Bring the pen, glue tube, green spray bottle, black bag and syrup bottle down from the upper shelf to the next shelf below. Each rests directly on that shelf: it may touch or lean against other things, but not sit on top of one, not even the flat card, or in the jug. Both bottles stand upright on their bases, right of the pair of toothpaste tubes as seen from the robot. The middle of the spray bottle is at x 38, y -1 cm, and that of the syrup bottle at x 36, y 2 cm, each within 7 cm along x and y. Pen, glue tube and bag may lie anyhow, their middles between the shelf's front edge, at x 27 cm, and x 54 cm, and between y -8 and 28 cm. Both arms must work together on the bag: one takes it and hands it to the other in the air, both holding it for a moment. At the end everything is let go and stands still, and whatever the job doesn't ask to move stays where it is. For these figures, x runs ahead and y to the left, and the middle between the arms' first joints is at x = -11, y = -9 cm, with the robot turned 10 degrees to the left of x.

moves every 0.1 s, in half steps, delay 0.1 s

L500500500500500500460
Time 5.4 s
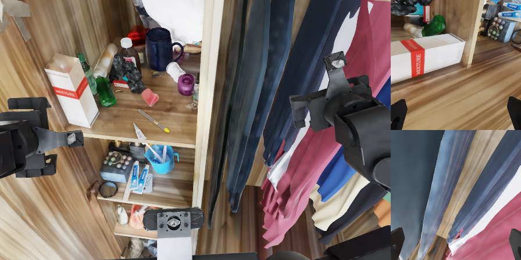C549 R570596365494538592594471518099e637608294 L432612346500563578506578437092e448541245

L501504496498500499460
L501504496498500499460
L501502498500500500470
L501502498500500500486
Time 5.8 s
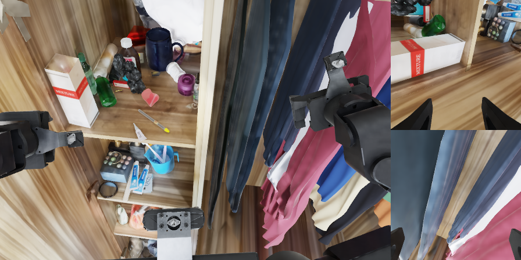C549 R570596365494538592594471518099e637608294 L432612346500563578506578437035e448541245

hold
hold
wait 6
L505500504497504501500e501498507
L517502517491514507500e501494524
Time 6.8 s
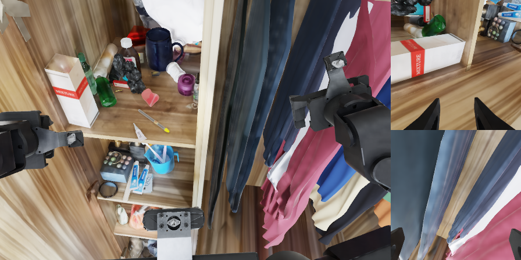C549 R570596365494538592594471518099e637608294 L433613346501565576504576435033e448540248

L531504536483526515500e503488551
L550504559477538519500e505484579
L560504571471546523500e507484600
L569508580469552524500e511488617
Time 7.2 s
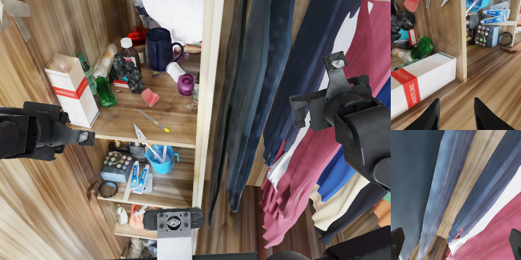C549 R570596365494538592594471518099e637608294 L443617354511581558474559424033e448538263

L575512586466552525500e510496631
L578518585462550524500e511506640
L585520588462546519500e508518646
L583520587465538516500e508530647
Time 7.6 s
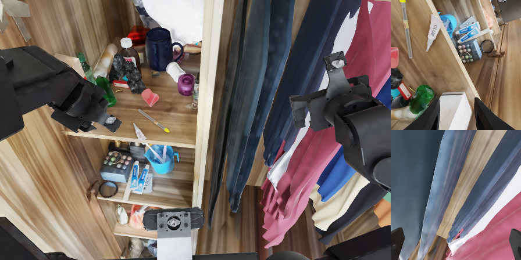C549 R570596365494538592594471518099e637608294 L455623365511595529443530424033e449540286

L586520586468532509500e505542642
L582520580473522504500e504552635
L577522576477514499500e504558624
L573522566478506496500e504562609
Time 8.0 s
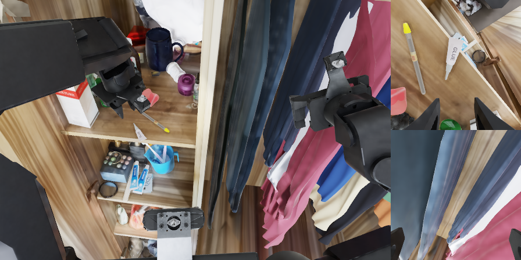C549 R570596365494538592594471518099e637608294 L468629378507600502429506430033e450548312

L560520554481498493500e503560594
L553518545487496490500e503552572
L536512534490496492500e501540550
L526506521494496493500e503526531
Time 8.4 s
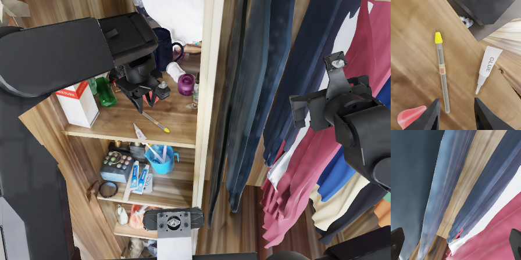C549 R570596365494538592594471518099e637608294 L477633386510599489430499428033e450558327

L513502512e502510512
L507498505
L506498502
L506498502
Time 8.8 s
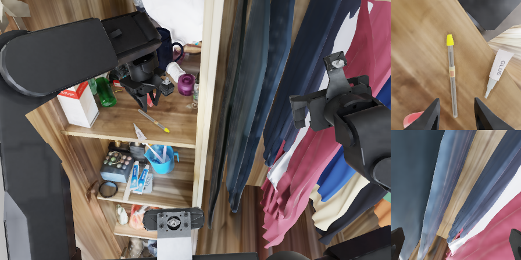C549 R570596365494538592594471518099e637608294 L478633387511599489431500427033e450560330

L506500502
L504500501
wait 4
L502520501e500506506
L504562500e501518520
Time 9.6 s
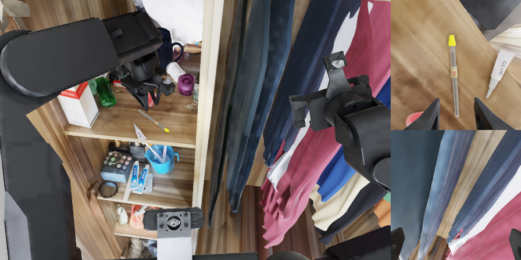C549 R570596365494538592594471518099e637608294 L479635388512599492431502428033e450562332

L507598492e501528530
L494590487492498503500e500528528
L493550484492498503500e500514515
L495512491
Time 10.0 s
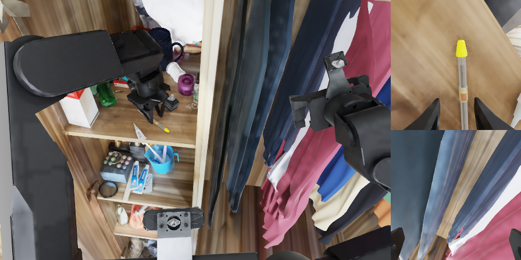C549 R570596365494538592594471518099e637608294 L480647388512599489431501427033e450565335

L497510490
L497504490
L495504491
L495504491
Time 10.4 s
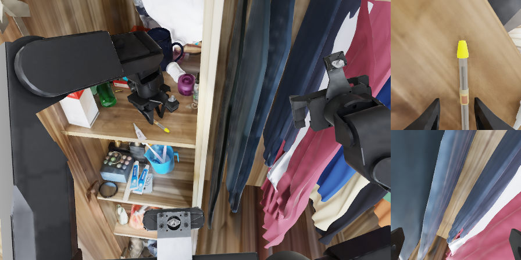C549 R570596365494538592594471518099e637608294 L480647388512599491432502427033e450565335

L495504491
L495504491
L495504491
L496502494
L497502497
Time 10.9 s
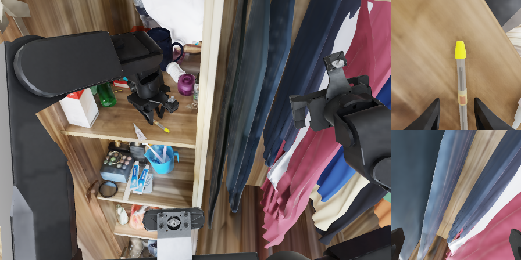C549 R570596365494538592594471518099e637608294 L480647388512599491432501427033e450565335

hold
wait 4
L498502499498500499466
L498502499498500499466
L503502503501500498481
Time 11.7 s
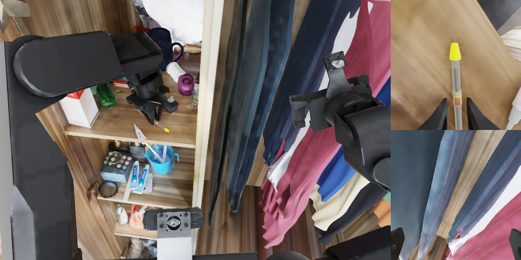C549 R570596365494538592594471518099e637608294 L480647387512599489432500427005e450564334

L503502503503500499495
L501502503502500501494
L500502500500500500494
L498456488
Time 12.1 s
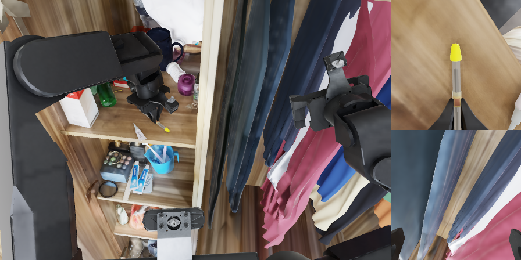C549 R570596365494538592594471518099e637608294 L480647387512599490432501427006e450563333

L496410477
L504418491507502499500
L510446506511502494495
L504484506503500497494
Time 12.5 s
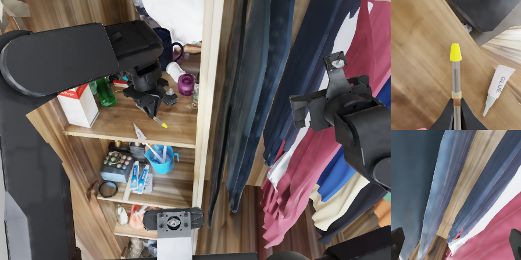C549 R570596365494538592594471518099e637608294 L480638383511599488431499427006e450560330

L501490507503498499494
L504488506
L504486506
L506488502
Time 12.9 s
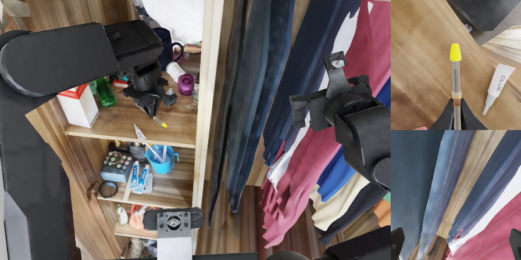C549 R570596365494538592594471518099e637608294 L479638383510599488432498427006e449560330

L505490504
L503490503
L502492501
L502496501
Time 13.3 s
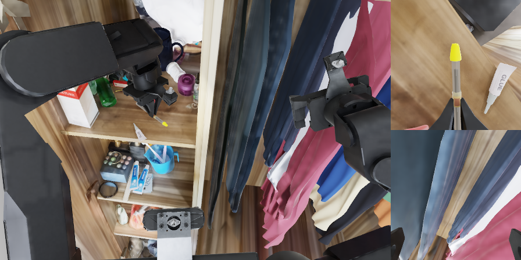C549 R570596365494538592594471518099e637608294 L479637384511599489432499427006e449560330

hold
hold
hold
L501502498501504498494e496500499
L504506495504514500494e493496495
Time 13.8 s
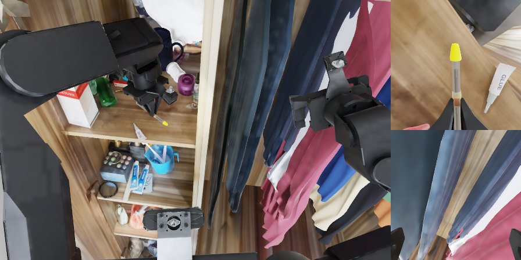C549 R570596365494538592594471518099e637608294 L480637385512599490430501428006e449559329

L507512488509528504494e489492489
L516518470510544502494e485486483
L526524452512558503494e481482477
L529526432509568504494e478480474
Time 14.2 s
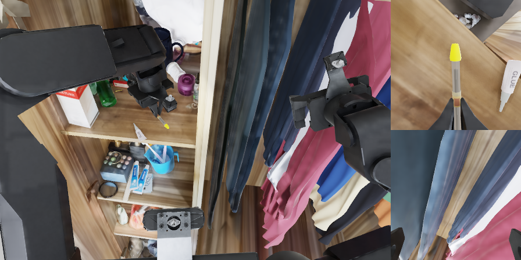C549 R570596365494538592594471518099e637608294 L485639382509600499410507456006e447557326

L535528413507580503494e476480473
L536530394505590504494e475480471
L531532375500596506494e475482471
L522532358495598507494e476482469
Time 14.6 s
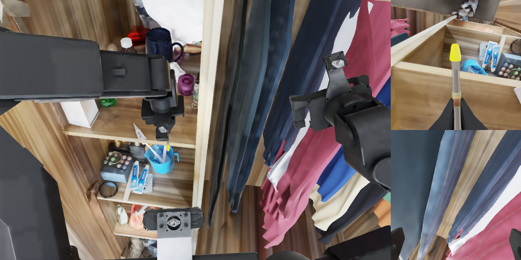C549 R570596365494538592594471518099e637608294 L493643363507600500402507521006e442553321

L504532351494596510494e475484471
L485528354493592512494e475484471
L475526365492582514494e478488474
L466524385494568515494e483490478
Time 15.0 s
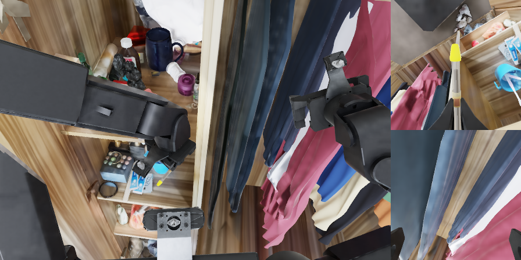C549 R570596365494538592594471518099e637608294 L493647341499600496428502570006e439551316

L469518410493554512494e487494484
L475512445494532509494e491496490
L486506477499512504494e493498495
L492502493
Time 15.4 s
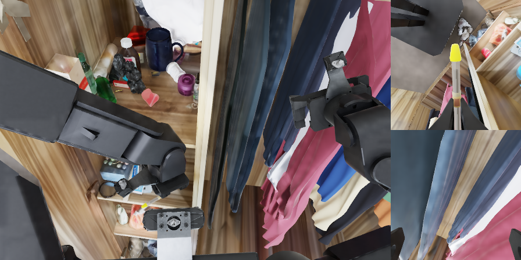C549 R570596365494538592594471518099e637608294 L490650329493600494448502585006e437550314

L493500495
L493502495
L493502495
L497502497
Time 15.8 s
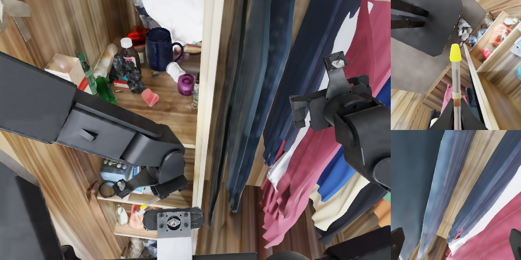C549 R570596365494538592594471518099e637608294 L489650329493600494448501585006e437550314

hold
hold
R493506497501494498460
R483512493501486496460
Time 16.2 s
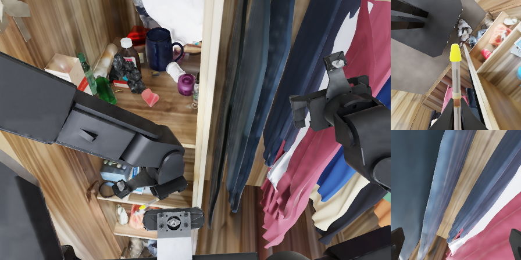C549 R570596365493537593594471519085e638609293 L489650329492600494448501586006e437550314

R477524488501478496460
R477530482501474496476
R474534479500470494492
R468534478503466493500
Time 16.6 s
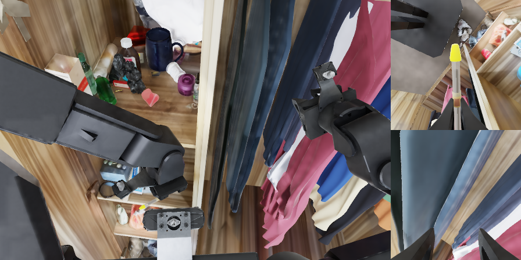C549 R561601362472535589585465540040e639613288 L489650329492600494448501586006e437550314

R468536478502466494500
R470540479502468494500
R469538481503468493500
R467542480499466493500
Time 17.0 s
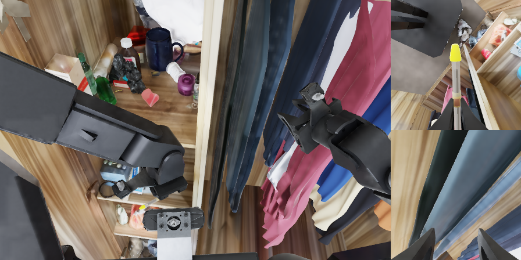C549 R554605358453533582571458557040e640616283 L489650329492600494448501586006e437550314

R468542483499466493500
R473540487499468493500
R475536492500470496500
R474534494500470496500
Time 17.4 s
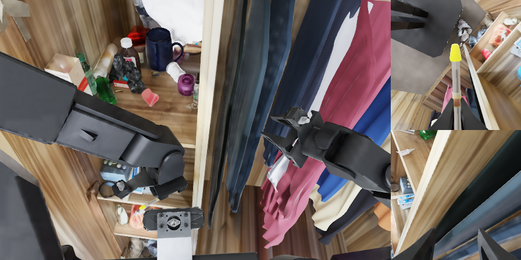C549 R544614352432535564546453575040e641617282 L489650329492600494448501586006e437550314

R473538491499470493500
R471534493500468494500
R465534490500466494500
R460536493501466492500
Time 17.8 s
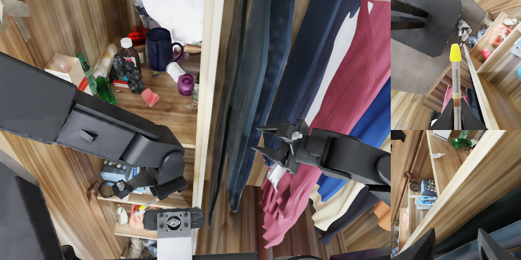C549 R538619349421537549527449582040e640617285 L489650329492600494448501586006e437550314

R459536490501464492500
R461536489501464492500
R463534491501466492500
R461534491501466492500
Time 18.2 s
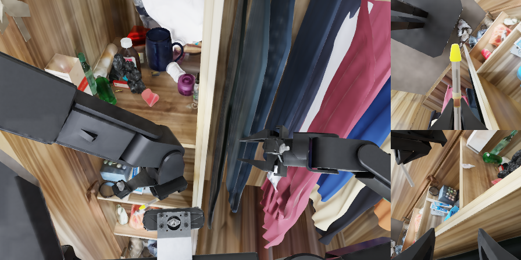C549 R530625345413540528502445584040e638615295 L489650329492600494448501586006e437550314

R460536488501464492500
R458536487501464492500
R459536490501464492500
R458536487499462491500
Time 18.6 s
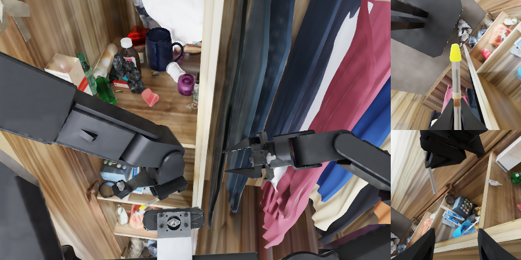C549 R522632341411545505476443578040e634614309 L489650329492600494448501586006e437550314

R451538487499466493500
R443542486500468494500
R460532486500478496500e466496558
R461528491499490497500e468496547
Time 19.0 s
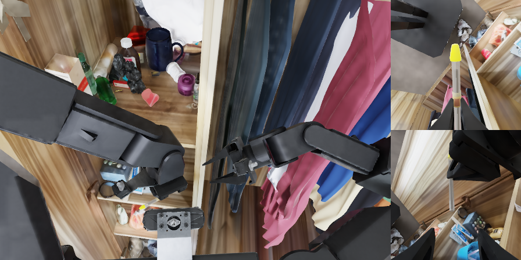C549 R512639337414549485456444570040e627614323 L489650329492600494448501586006e437550314

R460530497
R455528484499492497500
R460530475497490497500
R477520487498494499500
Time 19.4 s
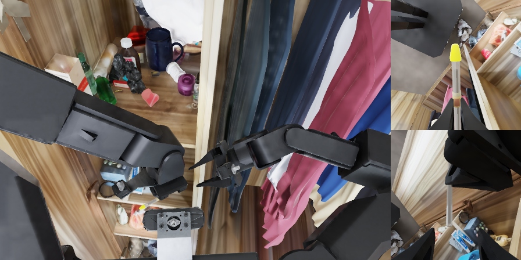C549 R505643337414549486456443570040e621614331 L489650329492600494448501586006e437550314

R484518487
R480518490
R478518485
R482516486
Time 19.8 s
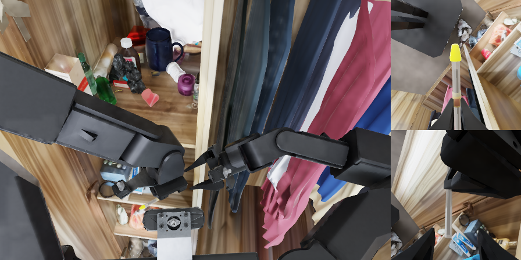C549 R502645337414549486456443570040e619615334 L489650329492600494448501586006e437550314

R486516488
R483516489
R484516487
R486514488
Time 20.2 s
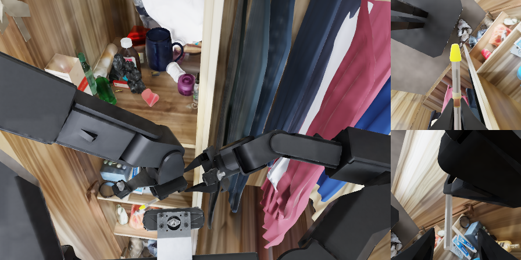C549 R500646337414549486456443570040e617616336 L489650329492600494448501586006e437550314

R492512488499498497460
R496510490499498497460
R496506490498496499476
R495500496499498502493
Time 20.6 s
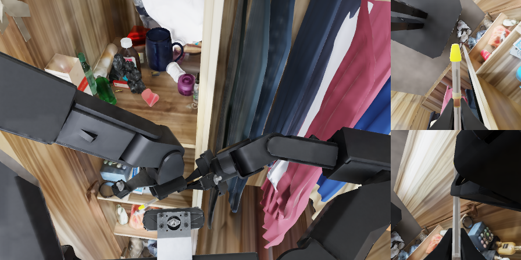C549 R499648335415551485455444570007e616616338 L489650329492599494448501586006e437550314

R495500496499498502493
R494500498499498502494
R494500498
R496500499
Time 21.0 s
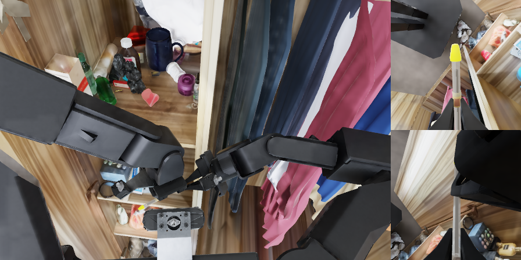C549 R499648335415550485455444570007e616616338 L488650328491599494448501586006e437550314

hold
hold
L500500500500500500529
L500500500500500500529
L498498499499500502521
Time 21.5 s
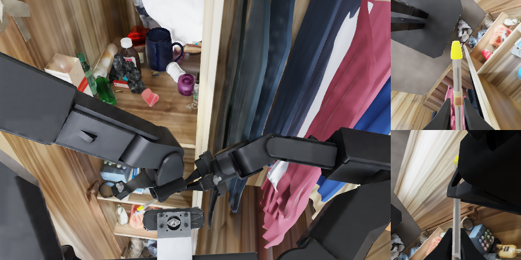C549 R498648334415549484454444569007e615617338 L489650328492599494449501586031e437550314

R503502503
R503502503
R504502501
R503502503
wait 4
R500520500
R498538499
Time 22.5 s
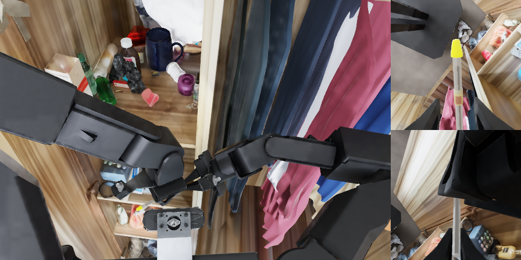C549 R498650335414550485455443568007e615619339 L489650328491599494449501586033e437550314

R496558494496506500493
R494570493493510501493
R498564484491506501493
R496550488490518503493
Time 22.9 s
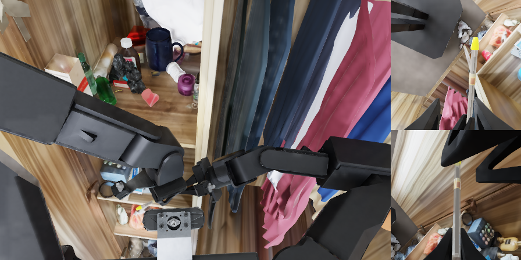C549 R497661337413549490460444573007e615627340 L489650328491599494449501586033e437550314

R494538500491530507494
R497544490486530507493
R498542495486530507493
R496538494488530508493
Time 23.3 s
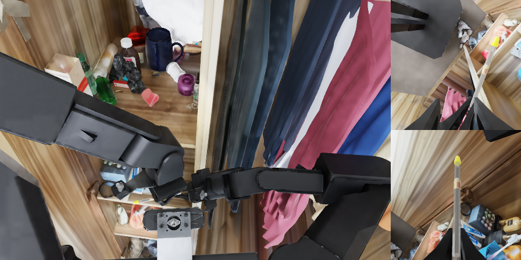C549 R495669341410543511484447583007e615638339 L489650328491599494449501586033e437550314

R493538495488532508494
R490540487486528509493
R486538488486526509493
R481536488486528509494
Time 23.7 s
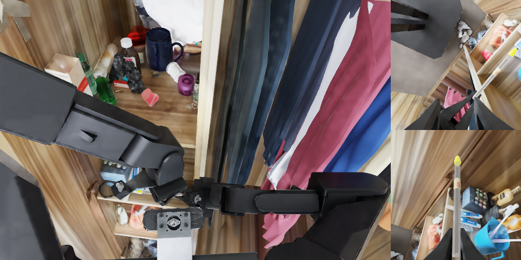C549 R495678346415540533511452587007e613652337 L489650328491599494449501586033e437550314

R480534490487528510494
R479534487487526512494
R480534492487528512494
R480538496487530510494
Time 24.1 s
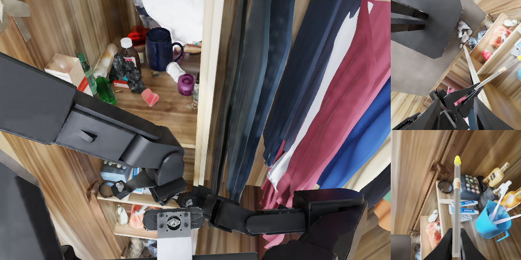C549 R494684347423537552537460584007e606668335 L489650328491599494449501586033e437550314

R479542498487530510494
R481546503486530509494
R483546506486532507494
R483540510488534508494
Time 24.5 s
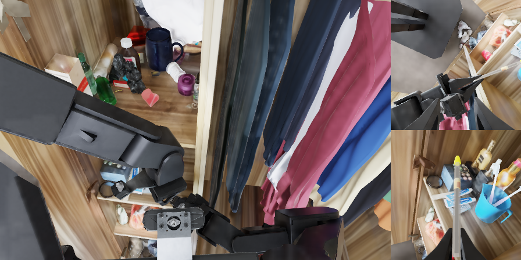C549 R492693349436537567559468574007e596684331 L489650328491599494449501586033e437550314

R480542507487532510494
R482540512490534509494
R483540515490534509494
R481540514490534509494
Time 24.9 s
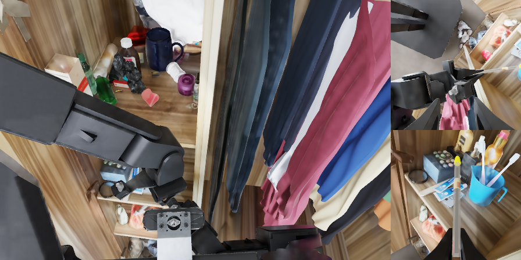C549 R490700351451539578578478559007e584697324 L489650328491599494449501586033e437550314

R485540516490536509494
R483542515488536508494
R483542515488536508494
R484540517490536509494
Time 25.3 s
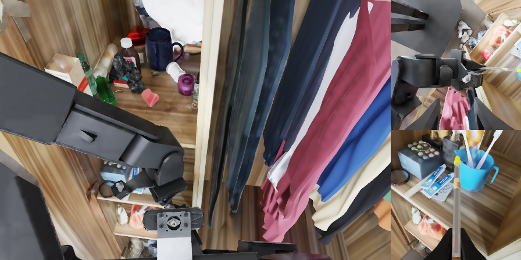C549 R488709354473543586593487535007e570708314 L489650328491599494449501586033e437550314

R487542516490536509494
R487544516488536508494
R485542516489536506494
R486542518491536507494
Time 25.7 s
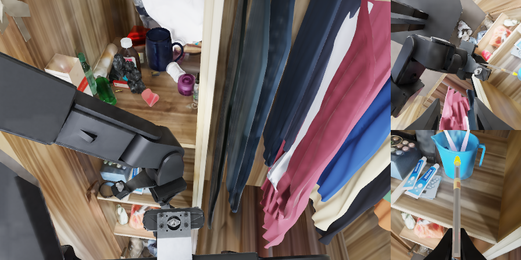C549 R487716357491547588599494513007e558713307 L489650328491599494449501586033e437550314

R488544519488538508494
R498544538490534504494e437508475
R504542555491528505494e448500496
R510534549492522503494
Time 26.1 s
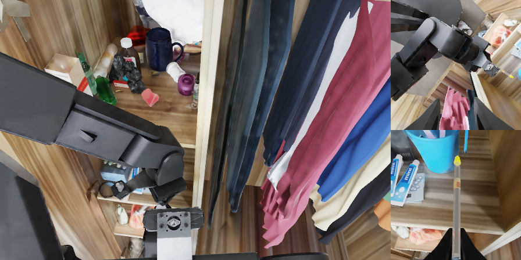C549 R487726364511553584599499488007e547715303 L489650328491599494449501586033e437550314

R513522555496514500494
R510512571499510504494
R513500574504510501494e487490527
R517502571504508501494e489492517
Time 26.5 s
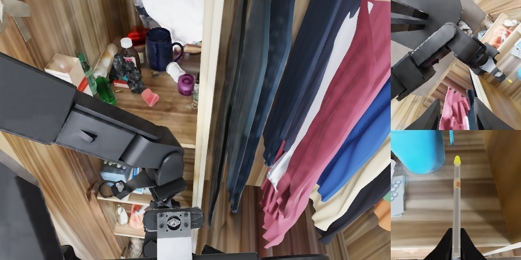C549 R491729375516553583598498482007e545714306 L489650328491599494449501586033e437550314

R513514564498508506494
R516508558
R517500571502506501494
R516504573
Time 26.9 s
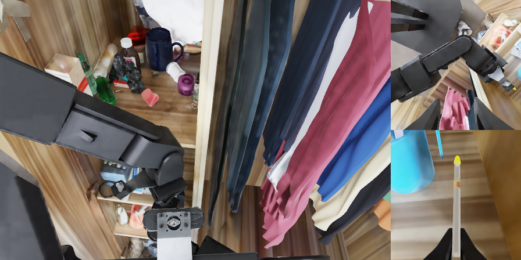C549 R494733386518554582598500479007e544713310 L489650328491599494449501586033e437550314

R514504566500506500494
R514502566502506501494
R508506570501504503494
R513504564499506502494e492476546
